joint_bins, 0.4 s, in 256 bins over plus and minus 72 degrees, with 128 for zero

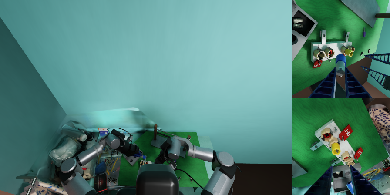R joints -81 -62 66 -118 -90 67 113, 328 -49 201, 0 29 -96, -79 59 18, 35. L joints -62 69 -52 -104 111 60 45, 364 72 219, 2 -63 -77, 6 -77 63, 18. Camera -65 0 1267, 71 3 -71, 2 -100 -2

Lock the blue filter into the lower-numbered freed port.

144 114 118 126 113 111 84 88 156 125 145 127 147 116 158 0
